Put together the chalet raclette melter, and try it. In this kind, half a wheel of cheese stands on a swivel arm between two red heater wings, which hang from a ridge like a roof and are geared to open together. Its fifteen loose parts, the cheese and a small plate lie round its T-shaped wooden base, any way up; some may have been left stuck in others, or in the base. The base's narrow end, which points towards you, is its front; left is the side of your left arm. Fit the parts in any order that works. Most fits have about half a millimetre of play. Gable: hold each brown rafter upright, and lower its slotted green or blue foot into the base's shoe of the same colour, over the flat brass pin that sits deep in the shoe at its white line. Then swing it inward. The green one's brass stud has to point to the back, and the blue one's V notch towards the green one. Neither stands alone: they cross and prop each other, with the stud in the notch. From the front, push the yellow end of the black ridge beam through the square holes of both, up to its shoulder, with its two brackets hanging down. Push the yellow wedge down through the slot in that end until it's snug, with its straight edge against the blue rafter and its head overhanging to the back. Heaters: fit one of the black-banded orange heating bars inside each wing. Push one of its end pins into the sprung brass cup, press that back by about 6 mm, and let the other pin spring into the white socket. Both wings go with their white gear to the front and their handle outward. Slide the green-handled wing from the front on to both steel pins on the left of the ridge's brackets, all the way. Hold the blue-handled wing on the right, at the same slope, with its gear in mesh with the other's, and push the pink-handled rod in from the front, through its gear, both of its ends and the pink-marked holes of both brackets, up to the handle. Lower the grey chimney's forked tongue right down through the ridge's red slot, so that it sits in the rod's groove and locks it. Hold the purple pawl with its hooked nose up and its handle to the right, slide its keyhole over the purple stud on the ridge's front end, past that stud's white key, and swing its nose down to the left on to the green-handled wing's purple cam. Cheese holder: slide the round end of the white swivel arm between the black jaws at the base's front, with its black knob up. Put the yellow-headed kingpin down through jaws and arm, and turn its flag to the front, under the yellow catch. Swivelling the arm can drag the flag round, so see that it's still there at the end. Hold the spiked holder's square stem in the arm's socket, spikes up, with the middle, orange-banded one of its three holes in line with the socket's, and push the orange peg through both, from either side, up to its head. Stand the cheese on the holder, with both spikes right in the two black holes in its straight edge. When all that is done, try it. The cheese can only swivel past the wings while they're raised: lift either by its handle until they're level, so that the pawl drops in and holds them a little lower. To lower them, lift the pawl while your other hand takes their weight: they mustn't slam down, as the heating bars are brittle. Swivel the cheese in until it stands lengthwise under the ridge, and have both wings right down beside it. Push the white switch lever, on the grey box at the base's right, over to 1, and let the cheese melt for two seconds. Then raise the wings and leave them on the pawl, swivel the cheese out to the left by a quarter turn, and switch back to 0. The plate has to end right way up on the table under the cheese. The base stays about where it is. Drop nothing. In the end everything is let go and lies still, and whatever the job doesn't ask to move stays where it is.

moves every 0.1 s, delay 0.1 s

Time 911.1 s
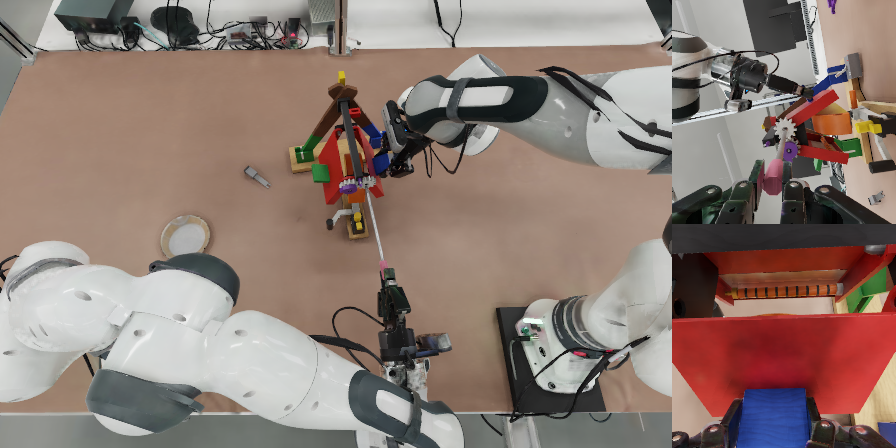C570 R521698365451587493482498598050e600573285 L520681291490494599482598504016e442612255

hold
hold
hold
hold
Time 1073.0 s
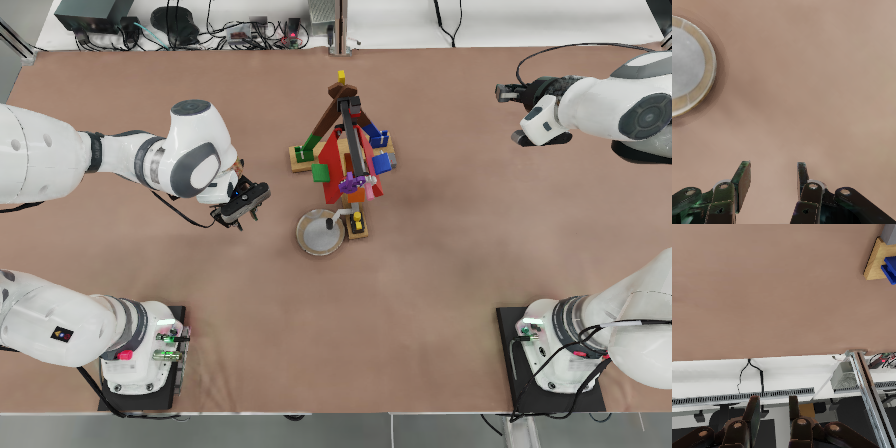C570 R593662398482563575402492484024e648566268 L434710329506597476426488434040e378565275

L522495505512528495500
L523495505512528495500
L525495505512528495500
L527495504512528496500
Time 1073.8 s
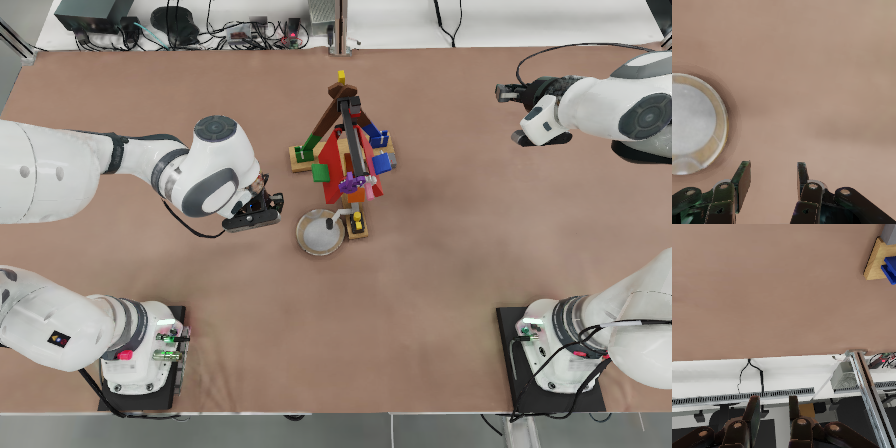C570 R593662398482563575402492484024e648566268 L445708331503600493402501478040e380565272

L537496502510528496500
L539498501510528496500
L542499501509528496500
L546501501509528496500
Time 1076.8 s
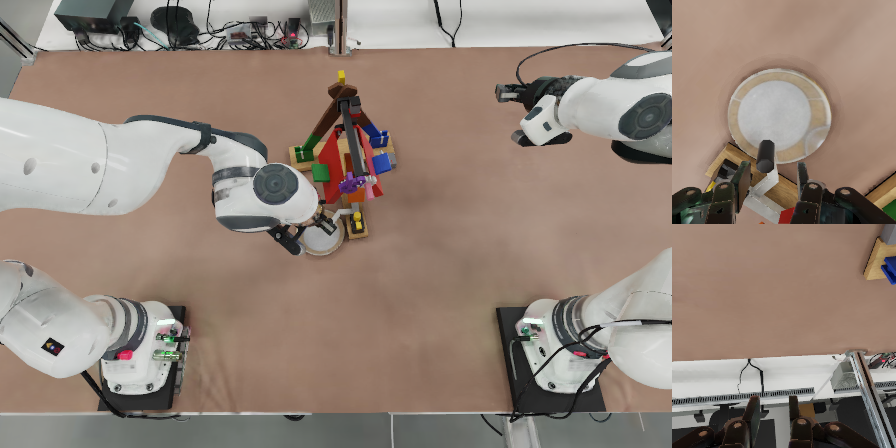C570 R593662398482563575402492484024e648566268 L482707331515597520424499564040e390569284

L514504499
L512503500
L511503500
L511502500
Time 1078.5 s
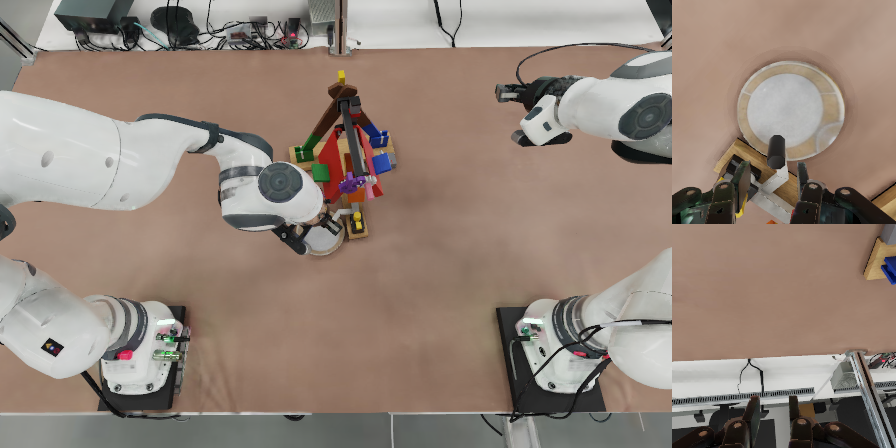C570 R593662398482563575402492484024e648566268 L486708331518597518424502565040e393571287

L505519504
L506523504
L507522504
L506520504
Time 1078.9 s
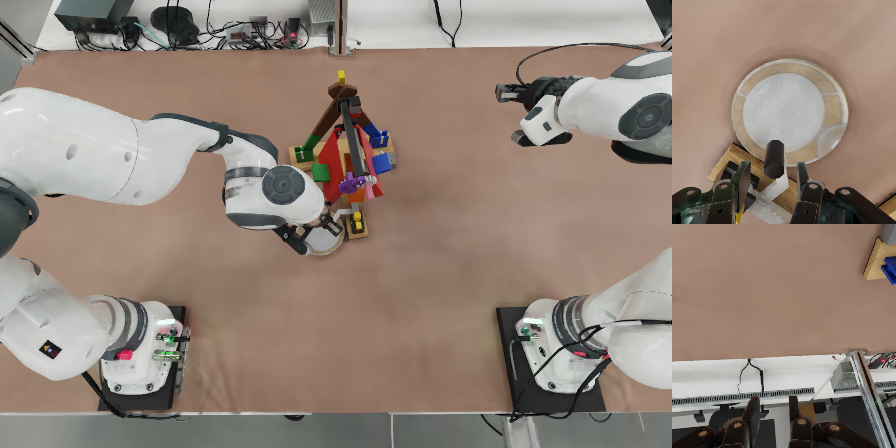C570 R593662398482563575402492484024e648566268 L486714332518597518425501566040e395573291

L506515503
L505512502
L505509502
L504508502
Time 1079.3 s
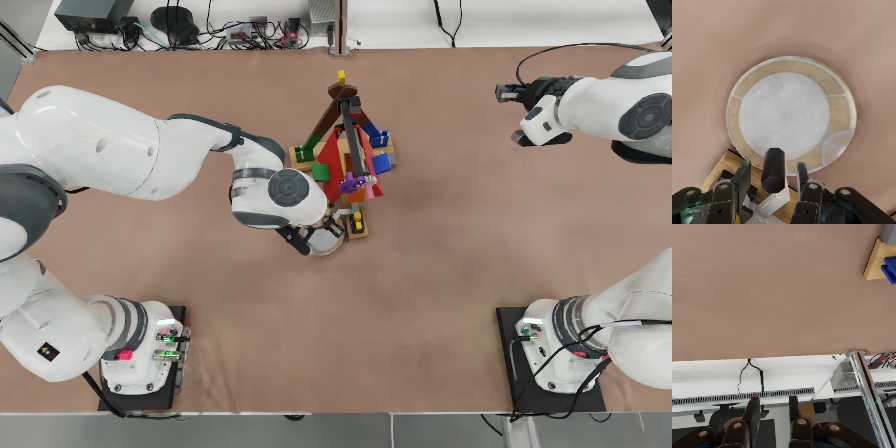C570 R593662398482563575402492484024e648566268 L487719333517597518425502566040e399576294

L503505502
L503506502
L503506502
L503506502
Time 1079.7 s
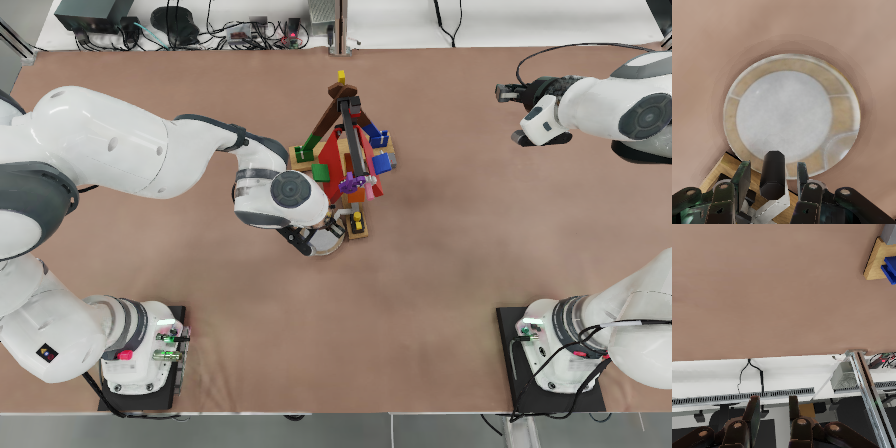C570 R593662398482563575402492484024e648566268 L488721333517597518425501566040e400577296

L503505501
L503502500
L503500500
L502499500
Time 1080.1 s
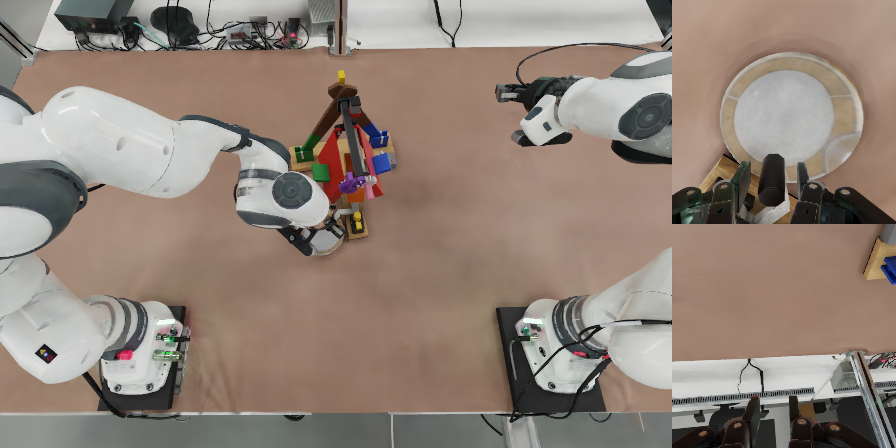C570 R593662398482563575402492484024e648566268 L488723333517597518425501566040e401578297

L501498500
L501499500
hold
hold
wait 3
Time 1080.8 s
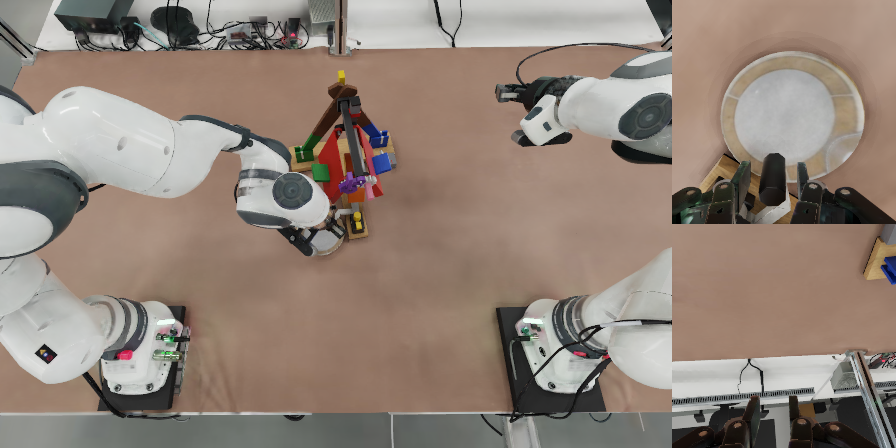C570 R593662398482563575402492484024e648566268 L488723334517597518424501566040e402578297

hold
L500499501500501500460
L500499501500501500460
L500499501500501500461
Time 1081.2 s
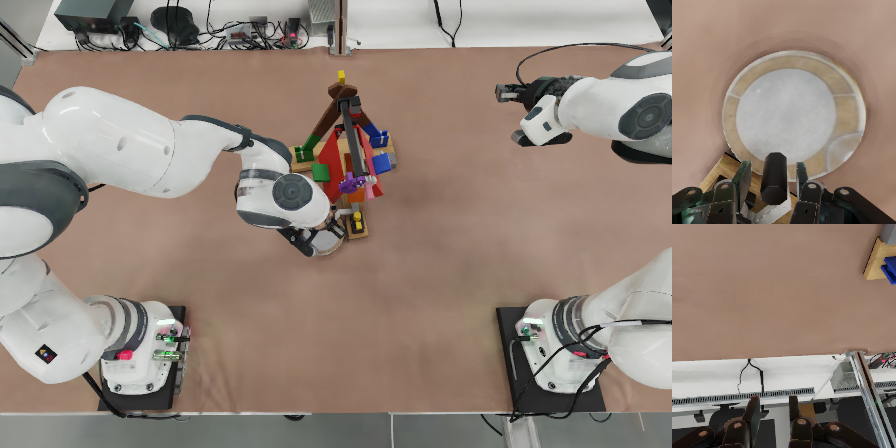C570 R593662398482563575402492484024e648566268 L489723333518597518424502565030e402578297

L500499500500501500478
L500499500500501500479
L500499500500501500479
L500499500500501500479
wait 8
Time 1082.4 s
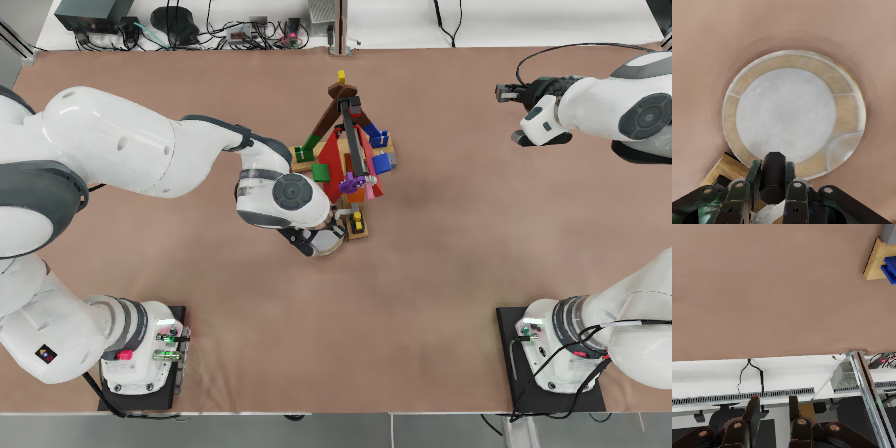C570 R593662398482563575402492484024e648566268 L489723334518597518424502565020e402578297

L500500497500496500490
L501500494500492500490
L502500492500488500490
L501500493500489500490
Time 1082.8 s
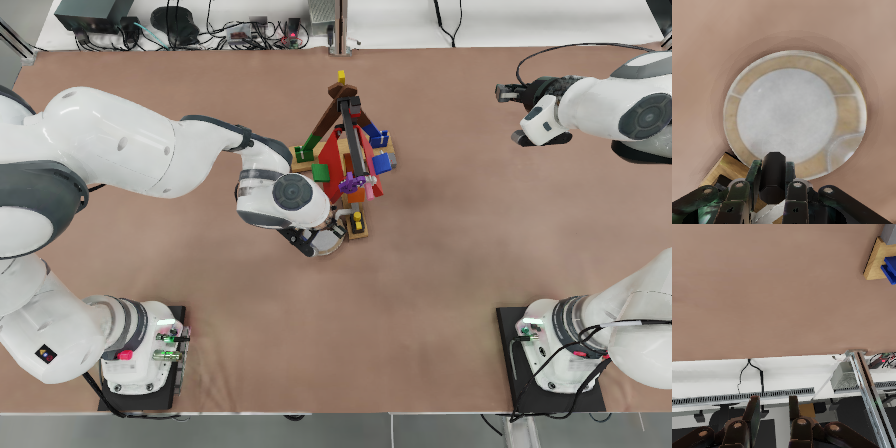C570 R593662398482563575402492484024e648566268 L489723333518597518423502564020e402578297

L501500494501492501490
L501500496501495501490
L501500496501496501490
L500499497501497501490
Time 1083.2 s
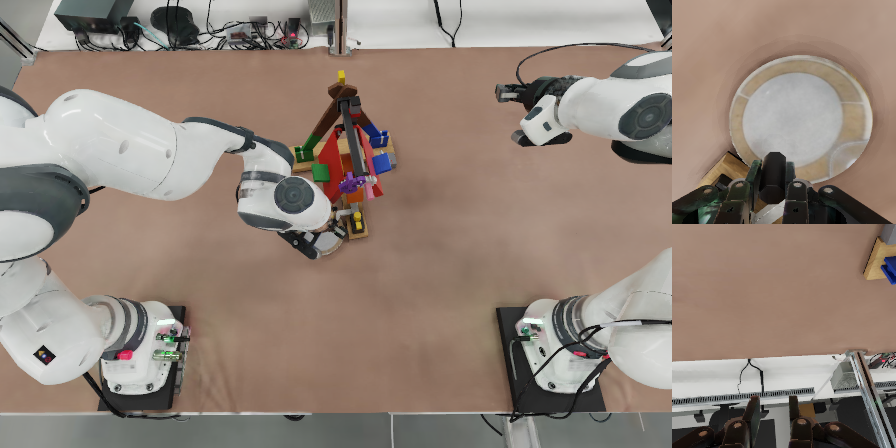C570 R593662398482563575402492484024e648566268 L489723332517597519420503560020e402578296

L500499497501497501490
L500499497501497501490
L500499497501497501490
L500499497501497501490
L500499497501497501490
L500500498501498501490
L500500499500500500490
L500500499500500500522
L500500499500500500522
L500500499500500500522
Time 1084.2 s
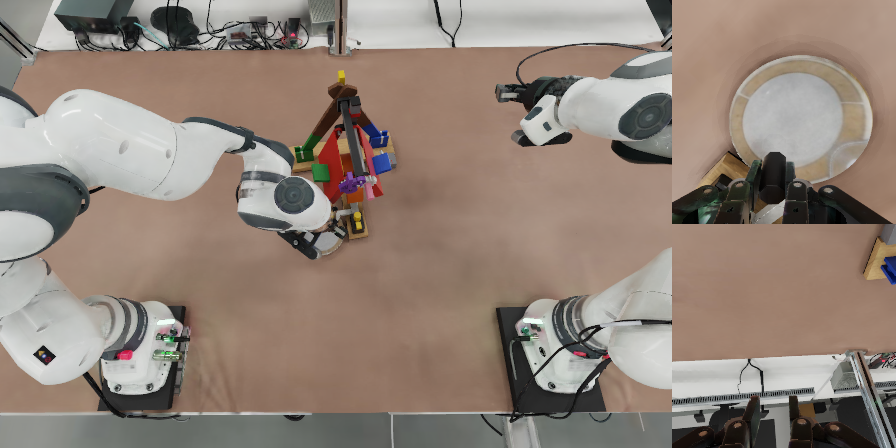C570 R593662398482563575402492484024e648566268 L489723332517597519420503560024e402578296

L500500499500499500514
hold
hold
hold
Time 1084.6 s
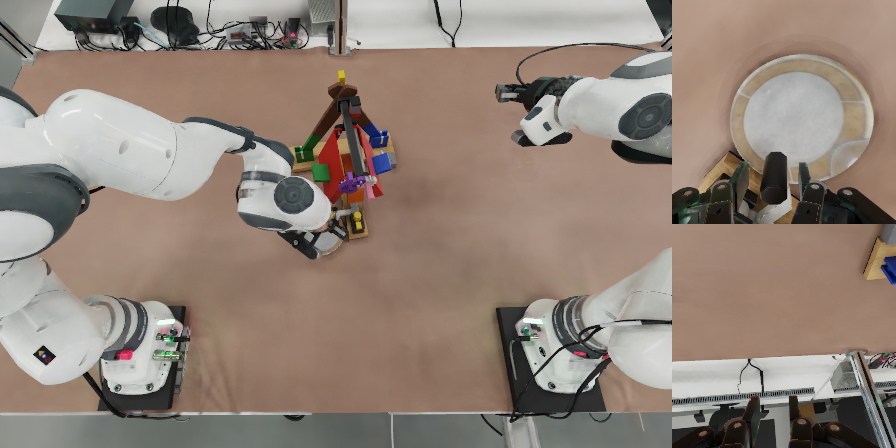C570 R593662398482563575402491484024e648566268 L489723332518597519420503560042e402578296

hold
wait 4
L497495500
L496488499
L494478497
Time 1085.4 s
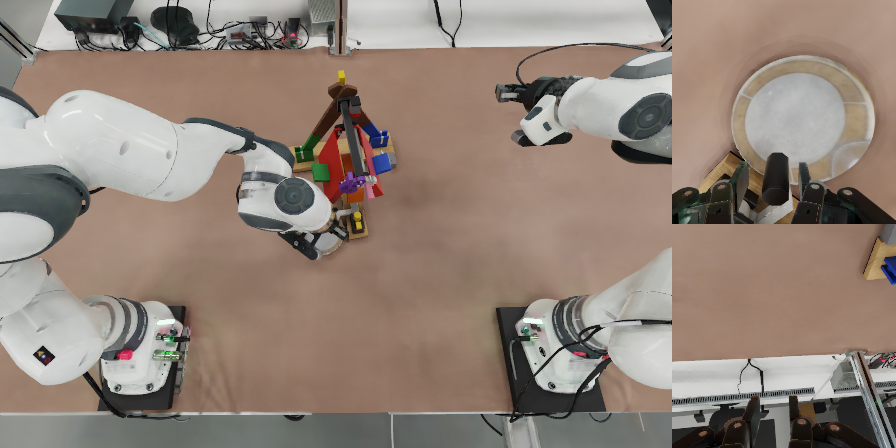C570 R593662398482563575402491484024e648566268 L490723332518597519420503560042e402578296

L493468494
L489461492
L482458492
L481467494
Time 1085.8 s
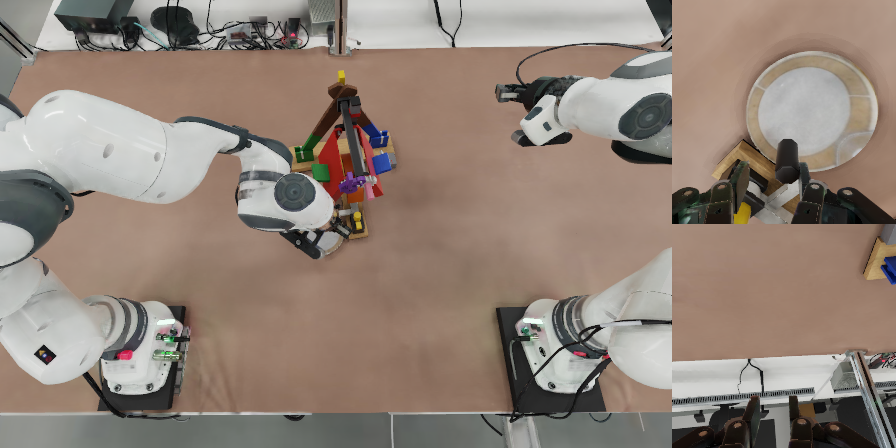C570 R593662398482563575402491484024e648566268 L491717331519596518419505558042e400576293

L481478496501502502500
L483489497501501503500
L485496498500501503500
L487498498
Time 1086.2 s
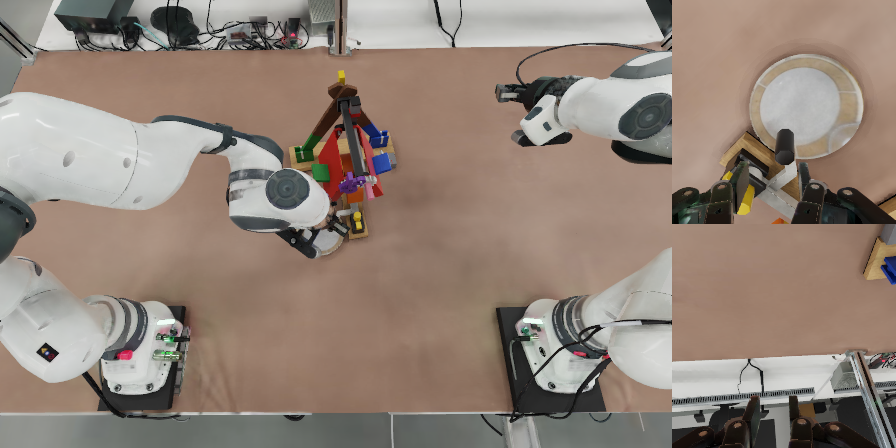C570 R593662398482563575402491484024e648566268 L490710330519596520419504559042e395572288

L488497499
L489497499
L489497499
L489497499
L489497499
L489497499
L490496499
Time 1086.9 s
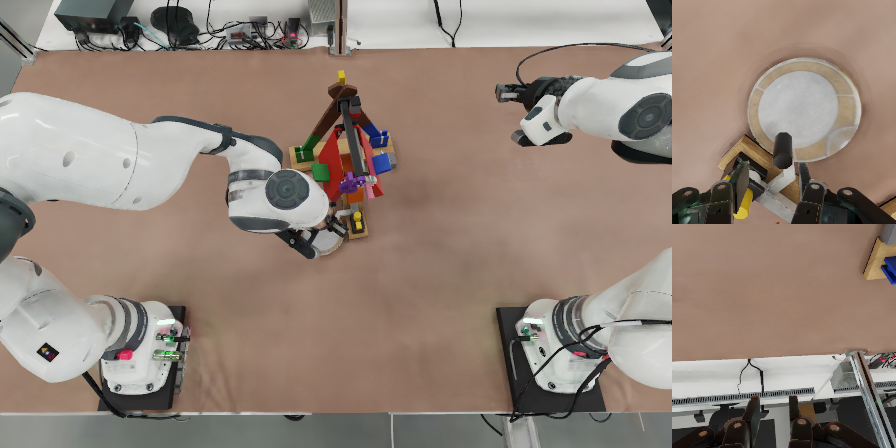C570 R593662398482563575402491484024e648566268 L489711330518596519419504559042e395572288

L493495500
L495496500
L498497500
L499498499
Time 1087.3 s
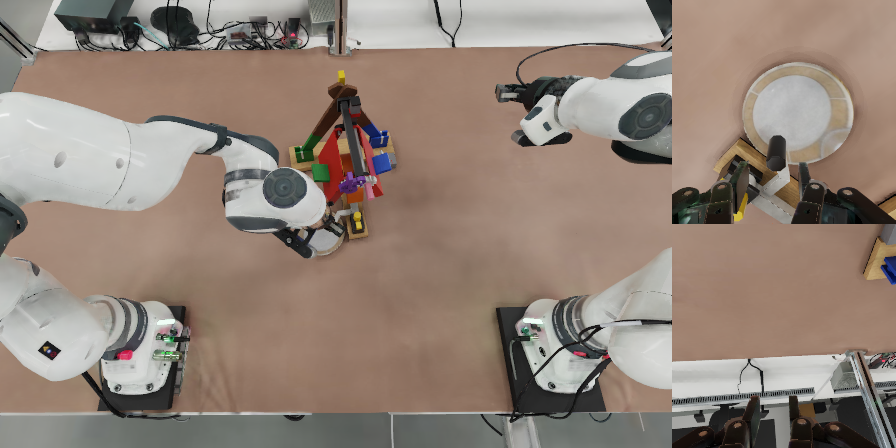C570 R593662398482563575402491484024e648566268 L487710330517597519420503559042e394571288

hold
hold
hold
hold
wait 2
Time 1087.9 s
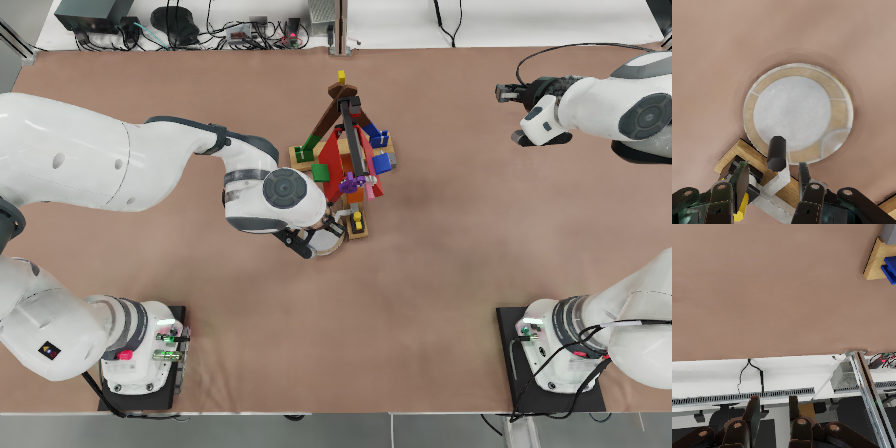C570 R593662398482563575402491484024e648566268 L487710329517597519420503559042e394571287

hold
hold
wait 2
R500499500499500501500e498500500
R500499502499502502500e497499500
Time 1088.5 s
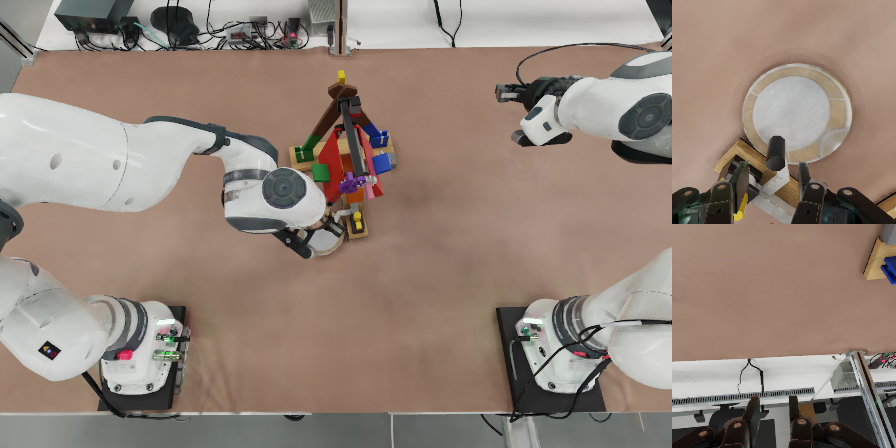C570 R593662398482563575402491484024e648566268 L487710329517597519420502559042e394571287

R501499504498505504500e495499501
R501499507498508506500e493499503
R501499510497512508500e490498504
R501500514497516511500e487498507
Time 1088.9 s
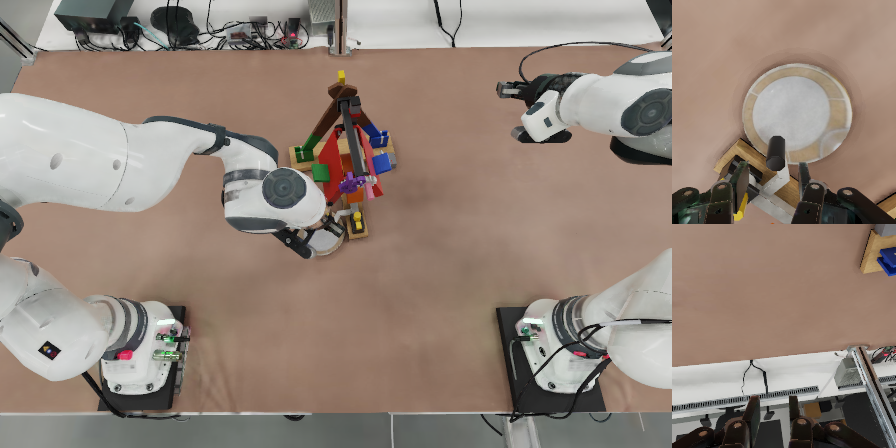C570 R594661399483564575402486489024e648566268 L487710329517597519420502559042e394571287

R502501517496520513500e483497509
R502503520495524515500e479497512
R503505524494527517500e475497516
R503507526494529519500e472497519
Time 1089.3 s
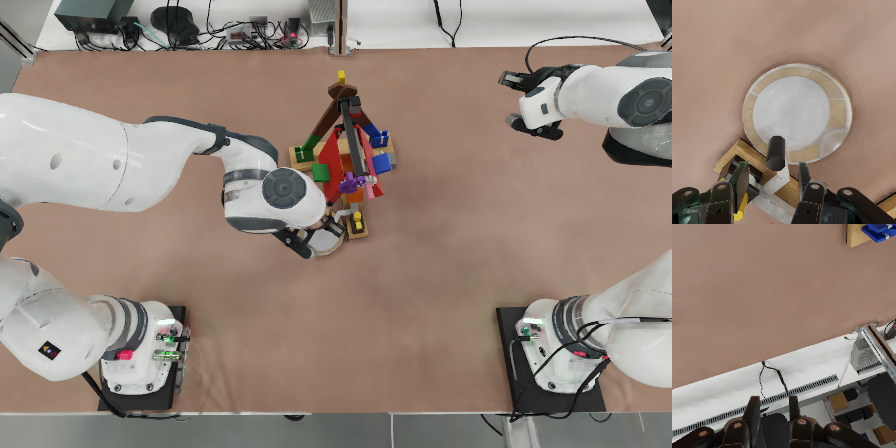C570 R595659402488565575405471509024e647565268 L487710329517597519420502559042e394571287

R503509528494532521500e469497522
R503511530494534522500e467498525
R503513530494536524500e466499527
R503516529493538525500e466500528
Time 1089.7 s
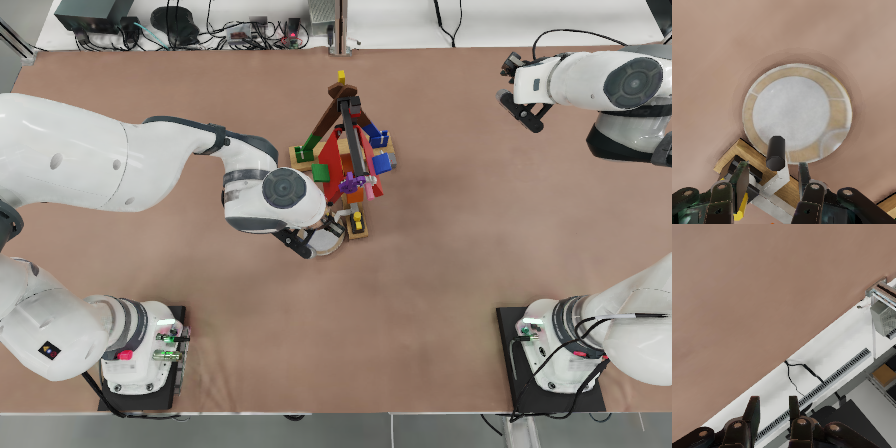C570 R597659407496568573422452540024e642565270 L487710329517597519420502559042e394571287

R503519528493541526500e466501529
R502523526493543527500e467502531
R500527524492545528500e468504532
R499531521492546529500e468505534
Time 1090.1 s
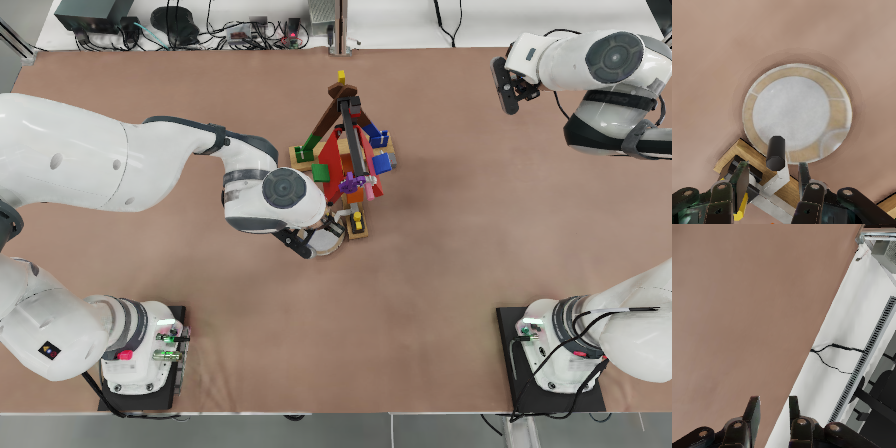C570 R599663411505574567462439570024e636565274 L487710329517597519420502559042e394571287

R497534519492547529500e469507534
R496537516491549529500e470508535
R493541512490550529500e471509536
R490544508489551528500e472511537
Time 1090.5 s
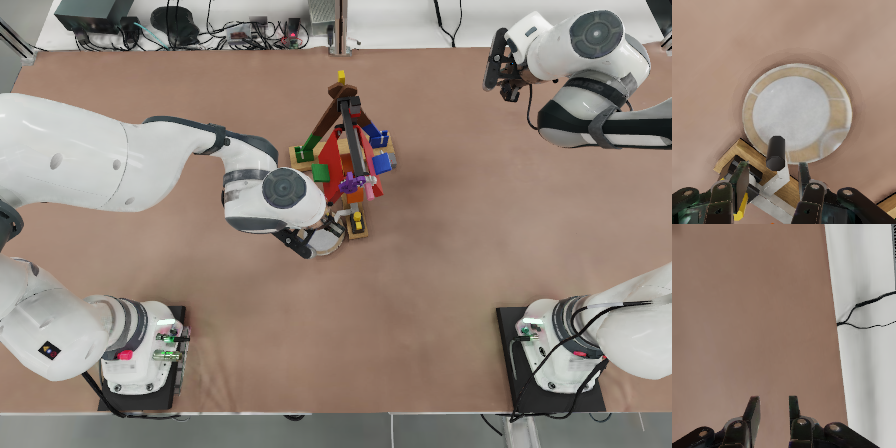C570 R600671413509583556519444581024e630565281 L487710329517597519420502559042e394571287

R486546505488552527500e473512537
R483548502487553527500e475514537
R479549499485554526500e477515538
R476550496484554526500e479516538
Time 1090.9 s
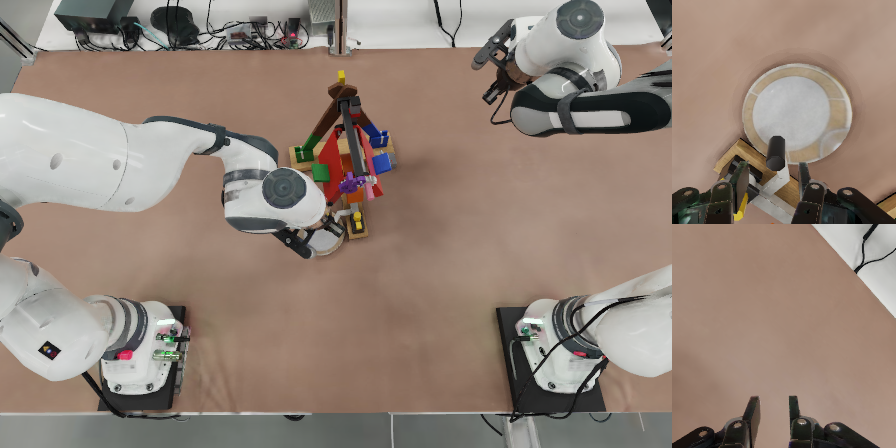C570 R597682411506592539573469561024e624567287 L487710329517597519420502559042e394571287

R472551494483553525500e481517538
R468550492481552524500e482518538
R464548490480552523500e484519537
R460546489478551522500e485520537
